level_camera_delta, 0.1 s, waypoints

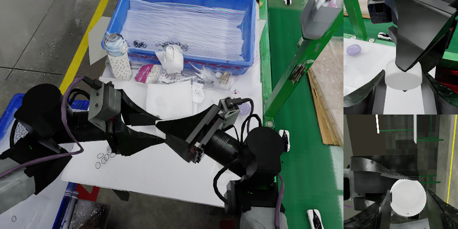R -14 452 226, -80 1 60, 0 100 -2, 38. L -29 450 225, 100 0 9, 9 -1 -100, 38. Camera 728, 0 87 50, 100 0 0

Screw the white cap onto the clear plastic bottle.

R500501501500500500462 L500500500500501500462
